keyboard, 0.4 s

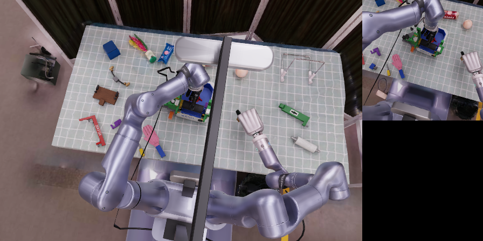R 282 1085 326, -20 95 23, -53 -30 79, 56, tips -33 87 123, -48 131 140, -41 79 80, -55 82 68, -71 77 58. L 50 1039 371, 4 68 -73, 20 71 68, 35, tips 10 99 124, 30 124 149, 33 77 94, 46 80 80, 63 78 73. Camera 1177, 0 96 28, 100 0 0

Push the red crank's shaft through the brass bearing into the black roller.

R> a6 r11 s11 k7 e3 j15 x23 L> x21
